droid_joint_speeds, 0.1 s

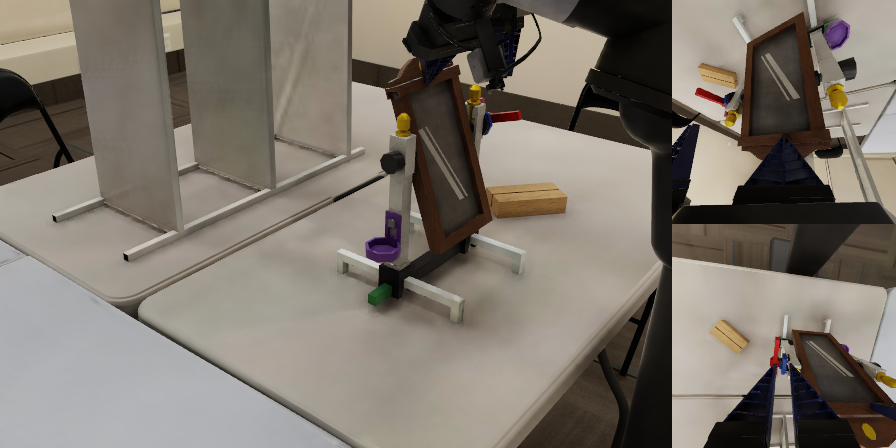R joints -115 -65 91 -97 -122 84 137, 344 -140 325, -22 6 -97, -12 99 9, 21. L joints -107 61 -78 -125 -104 -65 13, 394 8 334, 42 -26 -87, 38 92 -9, 0. Camera -206 912 640, 58 -68 -45, -76 -65 0

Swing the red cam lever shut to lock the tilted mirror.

[0.07, 0.01, 0.00, -0.01, 0.02, -0.05, -0.10, 0.87, 0.02, -0.01, -0.01, 0.02, -0.02, 0.02, 0.01, 1.00]
